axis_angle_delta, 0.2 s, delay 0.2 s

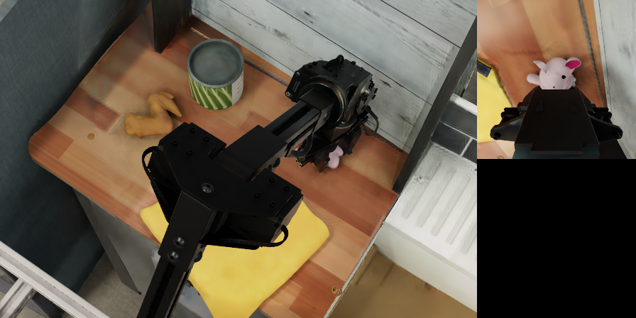R 377 20 17, 0 0 -100, 96 -27 0, 27. Camera 7 -130 839, 33 25 -91, 61 -79 0

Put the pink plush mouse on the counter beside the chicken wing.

position: 0.0 0.0 0.0; gripper: 1.9
